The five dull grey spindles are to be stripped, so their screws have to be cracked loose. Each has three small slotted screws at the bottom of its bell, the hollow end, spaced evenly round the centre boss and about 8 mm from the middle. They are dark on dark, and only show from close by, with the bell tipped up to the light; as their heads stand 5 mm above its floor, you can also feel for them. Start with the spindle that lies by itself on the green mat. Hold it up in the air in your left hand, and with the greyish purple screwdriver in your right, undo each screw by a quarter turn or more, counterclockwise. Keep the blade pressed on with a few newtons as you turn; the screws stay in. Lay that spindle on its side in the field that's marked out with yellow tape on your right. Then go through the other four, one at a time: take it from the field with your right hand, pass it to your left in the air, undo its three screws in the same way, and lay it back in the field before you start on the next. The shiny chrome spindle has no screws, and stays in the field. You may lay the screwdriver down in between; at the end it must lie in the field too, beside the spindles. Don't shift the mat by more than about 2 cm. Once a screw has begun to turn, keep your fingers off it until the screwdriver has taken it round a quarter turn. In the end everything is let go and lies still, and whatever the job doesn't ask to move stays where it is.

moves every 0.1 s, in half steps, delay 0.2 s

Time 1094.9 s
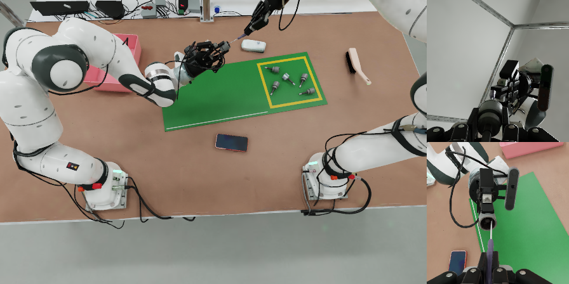C572 R533652404446582483509526596010e628587312 L516663400582446519443426537030e397609339

R492506502
R492504502
R492504502
R492504502
R492504502
R494504502
R496502502
hold
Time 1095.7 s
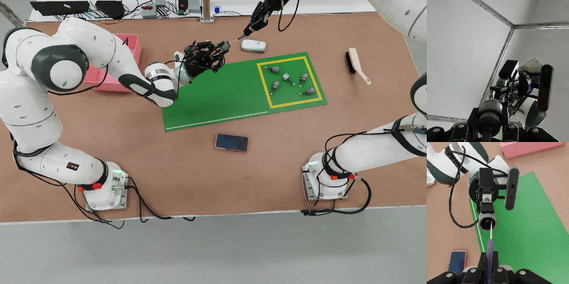C572 R533652404446582483509526596010e628587312 L516663400582446519443426537030e397609339

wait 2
R504496502
R508494502
R512488502
R514484505
R514482503
R510482500
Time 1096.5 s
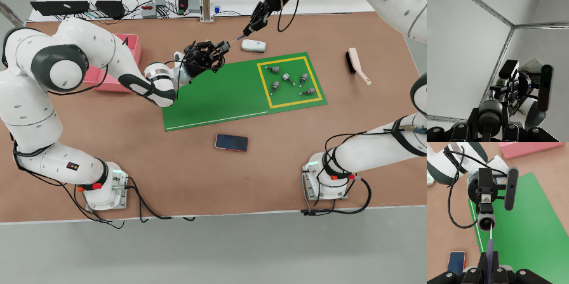C572 R533652404445582483510526596010e628587311 L516663400582446519443426536030e397608339

R508484498
R506488498
R504490498
R502492498
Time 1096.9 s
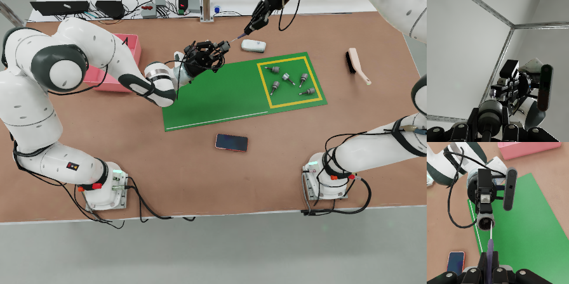C572 R533652405445582484510525596010e629587311 L516662400582446519443426536030e397608339

R502494498
R502496500
R500496500
R500498498
hold
R498500498
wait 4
R498498500
R496498500
R496500500
R496500500
R496502502
R496504502
R496504502
R494504502
R494504502
R494504502
R496504502
R496502504
R496502504
R496502504
R496500504
R496500504
R496500504
R496500504
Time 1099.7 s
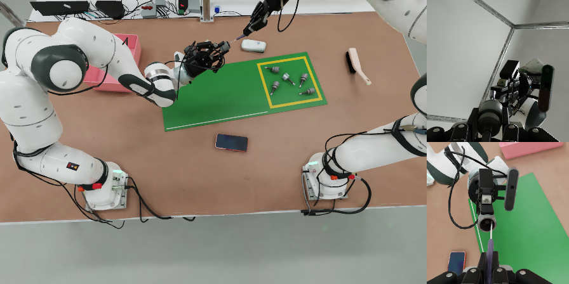C572 R532652404446582483509526596010e628587311 L516663400582446519443426537030e397608339

R496500504
R496498504
R498498504
R498498502
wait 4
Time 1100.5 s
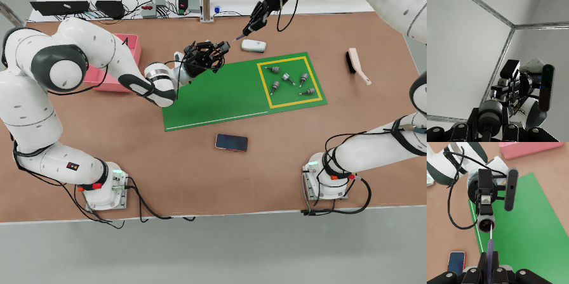C572 R532653404445582483509526596010e628587312 L516663400582447519443426537030e397608339

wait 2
R506494500
R510490500
R514486501
R518482501
R518482501
R516484499
R514488497 L500506500
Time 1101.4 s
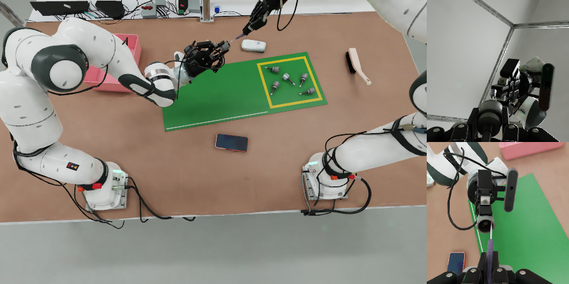C572 R532652405445582483509526596010e628587312 L516662400582446519443426536030e397608339

R512490497 L500506500
R512490497 L500506500
R510492494 L500506500
R508492496 L500506500
R508494496 L500506500
R508494496 L500506500
R508496496 L500506500
R506496496 L500506500
R506498496 L500506500
R506498496 L500506500
R506496496 L500504500
R506496496
R506494496
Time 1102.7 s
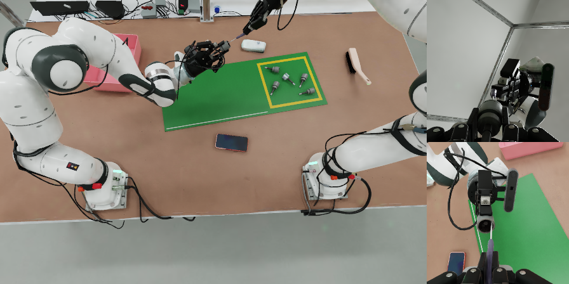C572 R532652405445582483509526596010e628587312 L516662400582446519443427537030e398609339

R506494496
R506494496
R506494496
R506494496
R506494494
R506496494
R504500494 L498492500
R504508496 L498488500
R502512498 L498488500
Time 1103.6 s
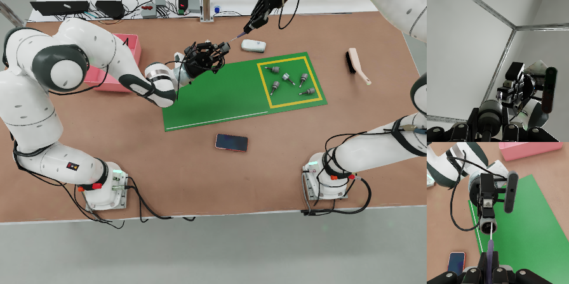C572 R533650405445582484509525596010e628587312 L516664400583447520444426537030e398609339

R502512498 L498488500
R500510500 L498488500
R500506500 L498490500
L498490502
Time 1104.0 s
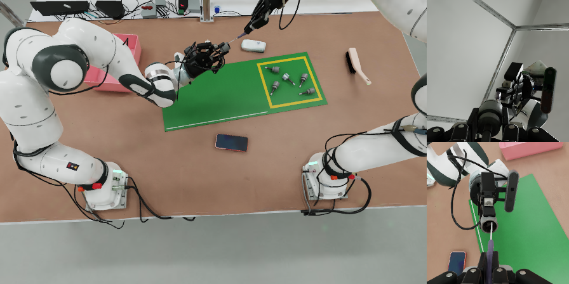C572 R533651404445582483509525596010e629587311 L516664400583447520444426537030e398609339

L500494502
L500494502
L500496502
hold
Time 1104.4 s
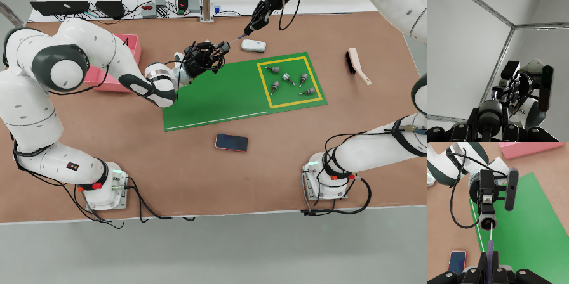C572 R533651404445582483509526596010e629587311 L516663400582446519443427537030e398609339

hold
hold
hold
hold
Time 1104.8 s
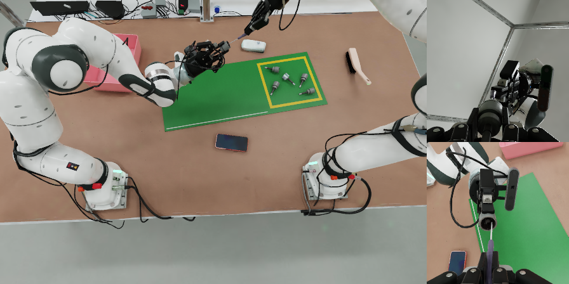C572 R533651404445582483509526596010e629587311 L516662400582446519443427537030e398609339

R494498502
R492496504
R492496504
R492498504
R492500506
R492500506
R492502506
R492502506
R492504506
R492504506
R492504506
R494502506
R494502506
R494502506
R496500504
R496500504
R498498502
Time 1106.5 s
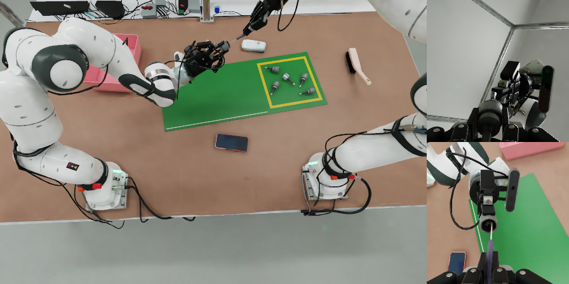C572 R532652404445582483509526596010e628587312 L516663400582446519443426537030e397609339

R498498502
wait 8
R504496500
R510494500
R514490501
R518488501
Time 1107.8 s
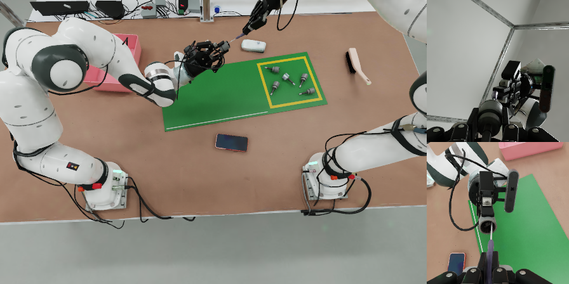C572 R532651405445582483509526596010e628587312 L515663400582446519443426537030e397609339

R518488499
R516490497
R514494495498500500491
R512496495
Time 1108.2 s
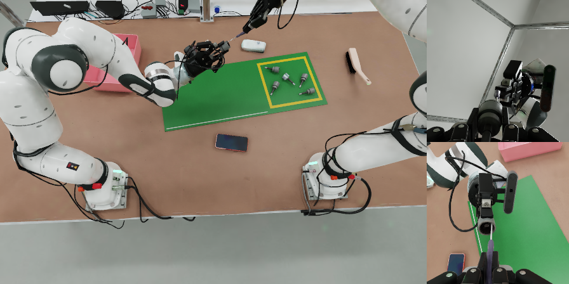C572 R532650405445582484509525596010e628587312 L516663400582446519443426537030e397609339

R512498495498500502491
R510500494
R510502494498500504491
R510504494
R510504494
R508506494
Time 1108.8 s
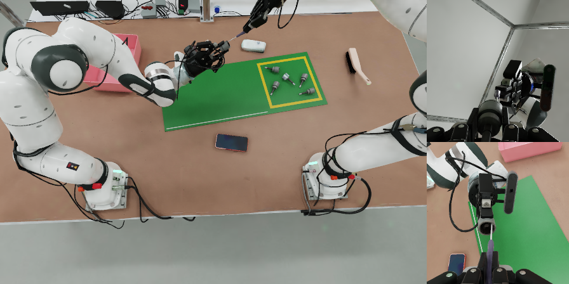C572 R532650405444581484509526596010e628587312 L516662400582446519443426536030e397609339

R508506494
R508508494
R508508494
R508506494
R510506494
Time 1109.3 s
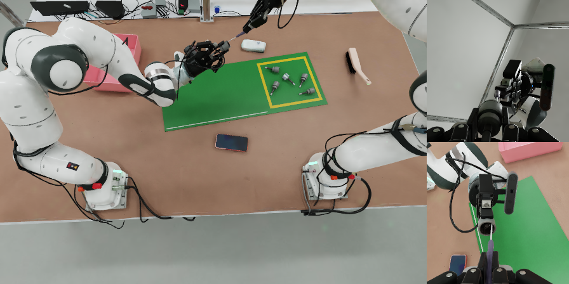C572 R532650405444581483510527596010e628587312 L516662400582446519443426536030e397609339

R510506494
R510506494
R510506494
R508502494
R506500496
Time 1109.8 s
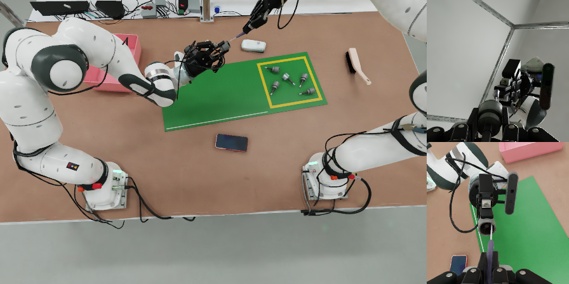C572 R532651405443581483509527596010e628587312 L516662400582446519443426537030e397609339

R504496494
R504496494
R504496496
R502498498
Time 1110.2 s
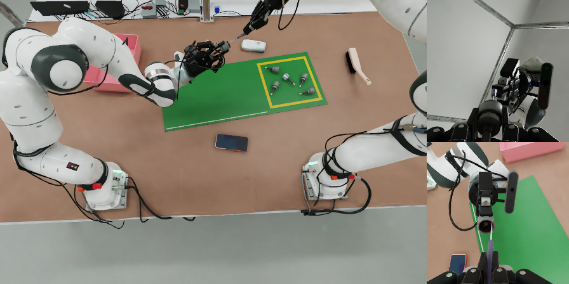C572 R533652405443581483509527596010e628587312 L516662400582446519443426537030e397609339

hold
hold
hold
hold
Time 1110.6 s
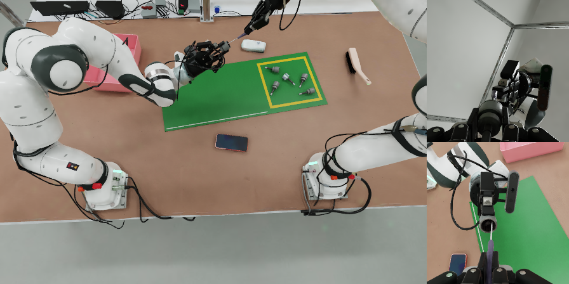C572 R533651404443581483509526596010e629587311 L516663400582446519443426537030e397609339

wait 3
R496502502
R496502502
R494504502
R494504502
R494506502
R492508502
R492508500
R492508500
R490508500
R490506500
R492504500
R492504502
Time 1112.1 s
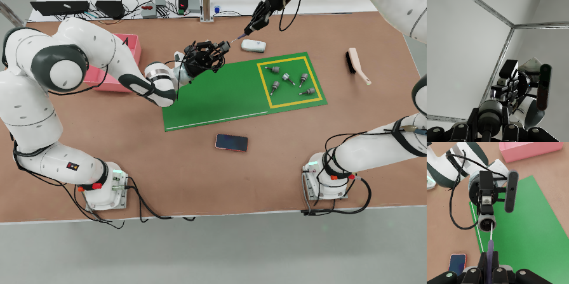C572 R533652404443581483509526596010e629587311 L516663400582446519443426537030e397609339

R492504502
R492504502
R494502502
R496500502
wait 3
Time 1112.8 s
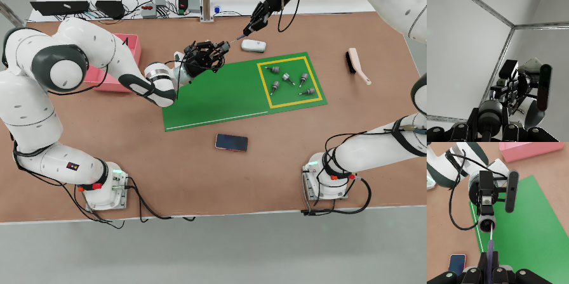C572 R532652404443581483509526596010e629587311 L515663400582446519443426537030e397609339

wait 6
R504496500
R510492502
R514488503
R518486501
R518488499
R516492497
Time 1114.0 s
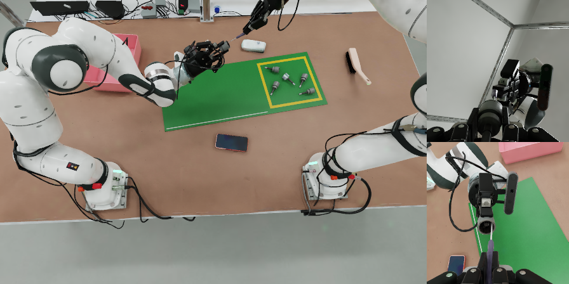C572 R532651405443580484509526596010e628587312 L515663400582446519443426536030e397609339

R512494495498498500491
R510496494
R508498494
R508500494
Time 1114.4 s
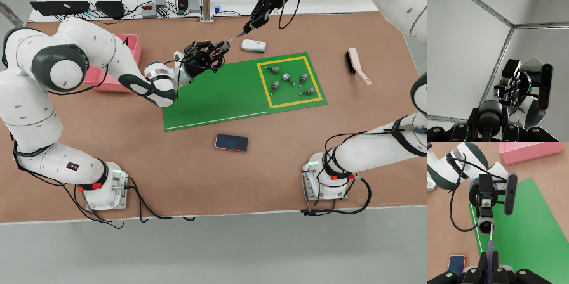C572 R532650405443580484509526596010e629587312 L515663400582446519443426537030e397609339

R506500494
R506502494
R506504494
R504504494
R504504494
R504504494
R504504494
R504502494
R504502494
R506502494
R506502494
R506502496
R506502498
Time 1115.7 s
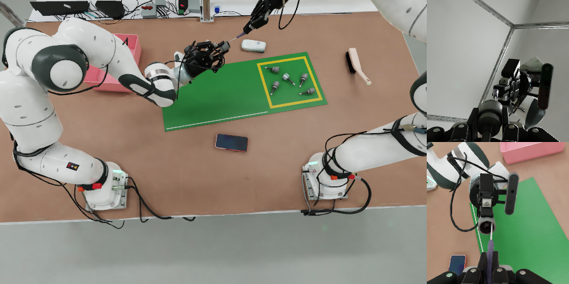C572 R532651405443580483508526596010e628587312 L516663400582446519443426537030e397609339

R506502498
R504502498
R504502498
hold
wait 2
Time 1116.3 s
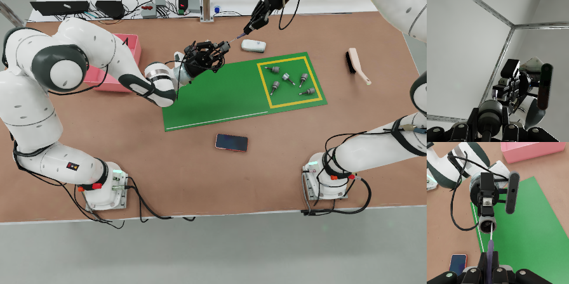C572 R533651405443580482508527596010e629587312 L516663400582446519443426537030e397609339

hold
hold
hold
hold
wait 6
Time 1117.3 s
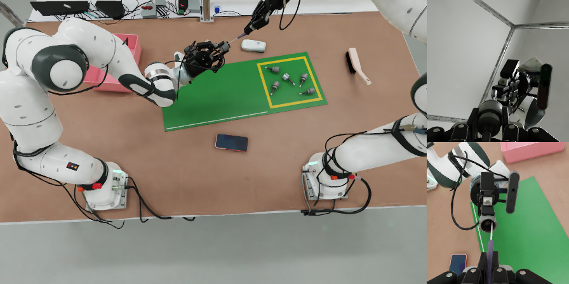C572 R533651405443580482508527596010e629587311 L516663400582446519443426537030e397609339

hold
R498500502
R496500502
R494502502
R494502502
R494504502
R494504502
R494506502
R492506502
R492506502
R492506502
R492504504
R494504504
R494502504
R494502504
R494502504
R496504504
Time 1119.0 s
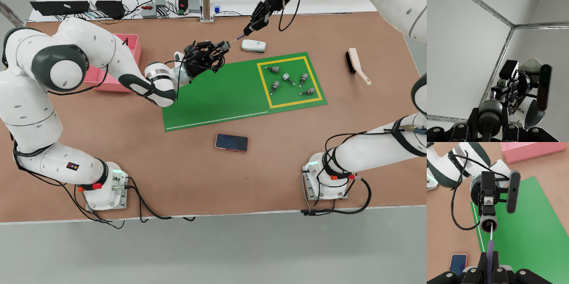C572 R533652404443580482508527596010e629587311 L516663400582446519443426537030e397609339

R498504502
R498502502
hold
hold
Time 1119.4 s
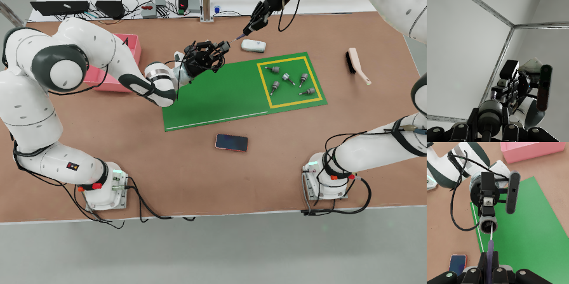C572 R532652404443580483508526596010e629587311 L516663400582446519443426537030e397609339

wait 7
R504498504
R508494504
R512490504
R516486505
R514484505
R512484502
R508486498
R508488496
R506490496498500502491
